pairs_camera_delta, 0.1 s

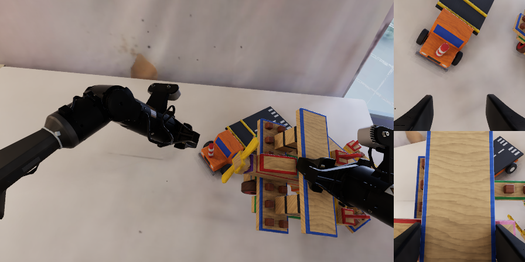R 216 66 463, -29 -19 94, 92 23 33, 63. L -29 21 612, 53 31 79, 79 17 -59, 49. Camera 733, 0 -61 -79

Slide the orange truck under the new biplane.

R: position x=+0 y=+0 z=+0 rotation rx=+0.0 ry=+0.1 rz=-0.1 grip=-41 | L: position x=+7 y=-5 z=+14 rotation rx=+7.5 ry=+1.3 rz=+11.6 grip=+1
